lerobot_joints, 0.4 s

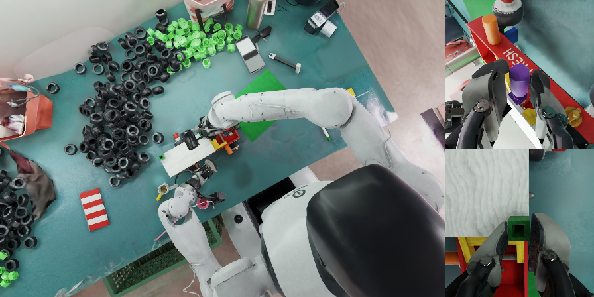R joints 5 -96 -35 -57 1 -25 31, 430 152 137, -1 47 -88, 100 2 0, 21. L joints 102 -72 -97 -106 -161 4 71, 306 183 105, 30 -73 -61, -1 64 -77, 19. Camera 296 130 1265, 4 -2 -100, -48 -88 0
{"right_j1.pos": 5.2, "right_j2.pos": -96.5, "right_j3.pos": -34.7, "right_j4.pos": -57.5, "right_j5.pos": 1.2, "right_j6.pos": -25.4, "right_j7.pos": 31.0, "right_grip.pos": 17, "left_j1.pos": 102.0, "left_j2.pos": -72.4, "left_j3.pos": -97.5, "left_j4.pos": -106.1, "left_j5.pos": -161.2, "left_j6.pos": 4.3, "left_j7.pos": 71.4, "left_grip.pos": 16}

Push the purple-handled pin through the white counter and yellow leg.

{"right_j1.pos": 5.1, "right_j2.pos": -96.5, "right_j3.pos": -34.7, "right_j4.pos": -57.3, "right_j5.pos": 1.2, "right_j6.pos": -25.7, "right_j7.pos": 31.0, "right_grip.pos": 28, "left_j1.pos": 102.1, "left_j2.pos": -72.6, "left_j3.pos": -97.6, "left_j4.pos": -106.1, "left_j5.pos": -161.3, "left_j6.pos": 4.5, "left_j7.pos": 70.9, "left_grip.pos": 24}
